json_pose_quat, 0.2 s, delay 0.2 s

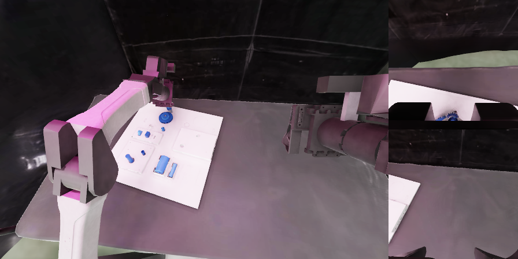R 330 -247 215, 73 1 -69, 1 -100 0, 74. L 588 141 64, 66 -4 -75, -7 -100 -1, 12. Camera 117 -6 566, 57 5 -82, 4 -100 -3
{"right": {"position": [0.330, -0.247, 0.215], "rotation": [0.003, -0.918, -0.007, -0.396], "gripper": 0.074}, "left": {"position": [0.588, 0.141, 0.064], "rotation": [0.009, 0.935, -0.035, 0.352], "gripper": 0.012}}

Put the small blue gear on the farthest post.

{"right": {"rotation": [0.003, -0.918, -0.007, -0.395]}, "left": {"position": [0.591, 0.139, 0.058], "rotation": [0.011, 0.936, -0.025, 0.350], "gripper": 0.000}}
